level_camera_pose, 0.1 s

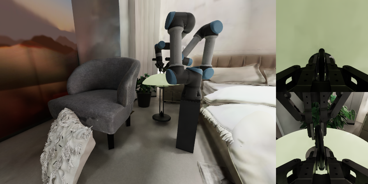R 301 80 1311, -29 50 81, 94 0 34, 11. L 270 70 1367, 12 97 -23, 87 1 49, 11. Camera 664, 0 24 97, 100 0 0
R575520578471550581594500534011 L567518592512597477587501549011

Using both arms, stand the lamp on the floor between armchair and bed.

R575521576471550582594500534000 L567519590512597477587500549000
